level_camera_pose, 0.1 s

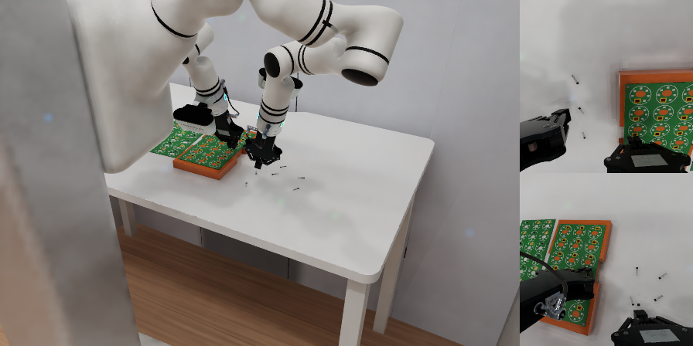R -2 601 973, -16 92 35, 95 25 -21, 2. L -70 597 1064, 22 91 36, -89 4 45, 5. Camera 642, 0 54 84, 100 0 0
R499650493484592535595525479002 L482649516522591536411504545005

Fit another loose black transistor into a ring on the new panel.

R499648496471586542596524515000 L483643516540588527413526542010
